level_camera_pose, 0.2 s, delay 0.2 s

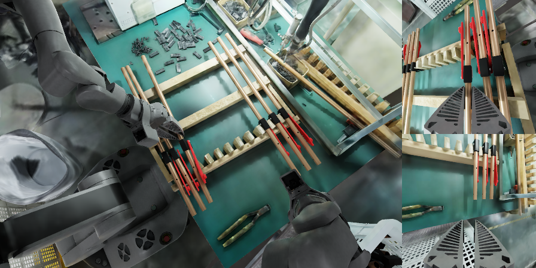R 281 680 20, 32 93 17, 82 -36 45, 26. L -77 784 240, 51 86 -6, -81 46 -36, 16. Camera 850, 0 96 29, 100 0 0
R570670255532593517582464545026 L481696310551586494419546464016

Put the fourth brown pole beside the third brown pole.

R570670255531593517582464545027 L487684312550587494418544463011
